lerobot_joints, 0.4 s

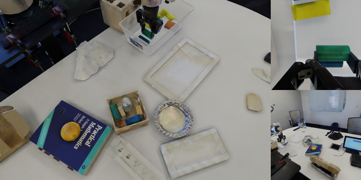R joints 47 51 -7 -112 9 161 123, 443 363 50, 0 -2 -100, 100 -1 0, 56. Camera 825 -151 684, -30 33 -89, 74 67 0
{"j1.pos": 47.3, "j2.pos": 50.8, "j3.pos": -6.7, "j4.pos": -112.3, "j5.pos": 9.5, "j6.pos": 161.2, "j7.pos": 123.0, "grip.pos": 63}

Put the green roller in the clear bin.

{"j1.pos": 45.8, "j2.pos": 53.6, "j3.pos": -5.1, "j4.pos": -110.7, "j5.pos": 10.2, "j6.pos": 163.1, "j7.pos": 122.0, "grip.pos": 80}
